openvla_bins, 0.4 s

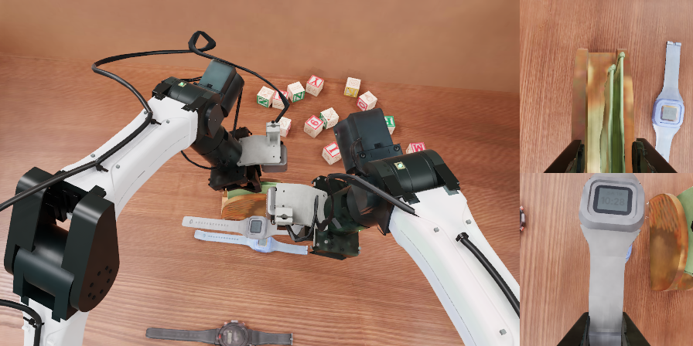R 65 85 666, -45 32 83, 6 -92 39, 16. L -9 14 789, 48 47 74, -3 85 -53, 26. Camera 805, 2 -50 -87

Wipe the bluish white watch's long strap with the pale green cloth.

128 128 128 128 128 128 0 130 115 114 136 132 127 0
